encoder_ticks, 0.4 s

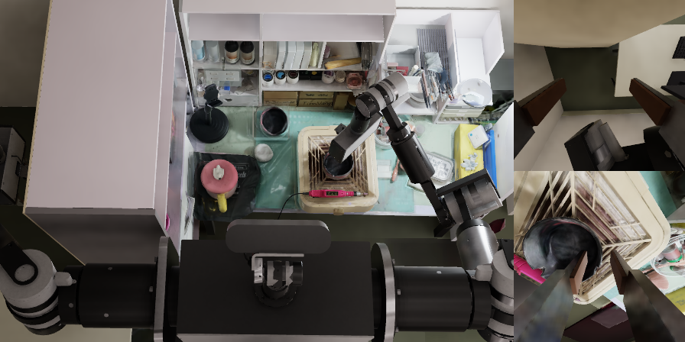R joints 142 -87 -123 -79 32 121 -8, 461 -210 119, 0 1 -100, 71 -71 0, 28. L joints 16 45 -62 -114 76 -141 -158, 259 544 419, -2 0 -100, -100 2 2, 74. Camera -198 29 1830, 33 0 -94, 1 -100 0
3667,1062,653,1152,2416,3423,1958,28,2231,2559,1339,747,2916,446,246,74

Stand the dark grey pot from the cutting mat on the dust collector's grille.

3716,1047,682,1125,2432,3503,1976,27,2231,2559,1339,747,2916,446,246,74
